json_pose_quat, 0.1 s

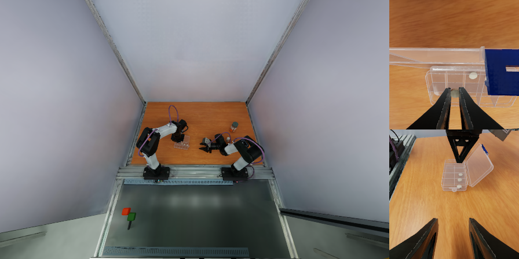R 202 -45 60, 15 90 -42, 98 -17 -2, 36. L 252 147 47, -4 2 -100, -17 -99 -2, 10. Camera -162 6 967, 50 0 -86, 0 -100 0
{"right": {"position": [0.202, -0.045, 0.060], "rotation": [0.354, -0.648, -0.537, -0.408], "gripper": 0.036}, "left": {"position": [0.252, 0.147, 0.047], "rotation": [0.010, -0.996, 0.085, 0.020], "gripper": 0.010}}

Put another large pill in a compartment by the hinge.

{"right": {"position": [0.202, -0.044, 0.060], "rotation": [0.354, -0.649, -0.537, -0.408]}, "left": {"position": [0.254, 0.147, 0.034], "rotation": [0.020, -0.995, 0.091, 0.038], "gripper": 0.006}}
